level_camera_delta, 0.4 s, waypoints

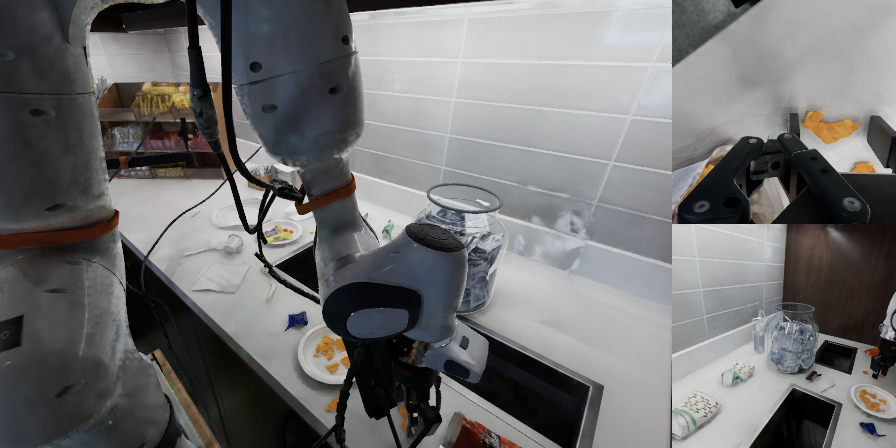R 113 538 328, 0 100 0, -23 0 97, 55. Camera 550, 0 48 88, 100 1 0

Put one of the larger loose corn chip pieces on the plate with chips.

R500503500500500500501
